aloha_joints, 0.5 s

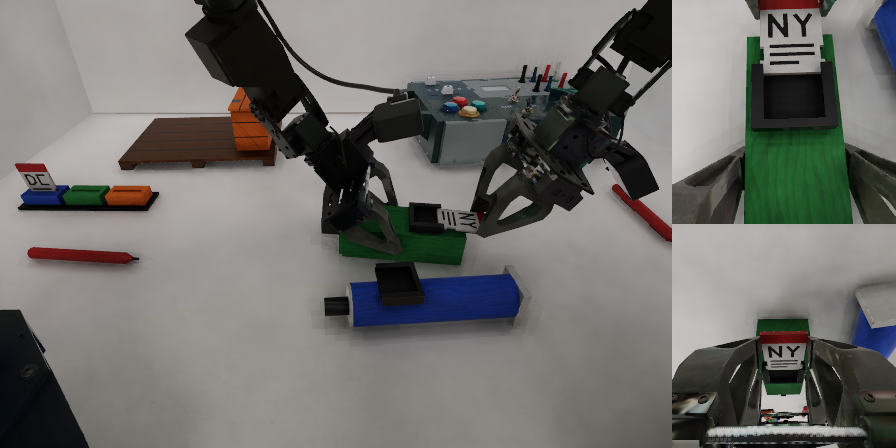R joints 12 13 51 56 29 60, 265 -141 54, 4 45 -89, -99 13 2, 39. L joints -34 34 29 -81 35 136, 278 -39 27, -7 -63 -77, -99 12 -1, 57. Camera -111 29 324, 80 1 -60, 0 -100 -1
[-0.597, 0.585, 0.499, -1.421, 0.618, 2.367, 0.84, 0.208, 0.220, 0.882, 0.974, 0.515, 1.040, 0.57]

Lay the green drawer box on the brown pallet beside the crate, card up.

[-0.601, 0.585, 0.499, -1.423, 0.617, 2.367, 0.68, 0.274, 0.233, 0.853, 0.988, 0.505, 1.091, 0.41]
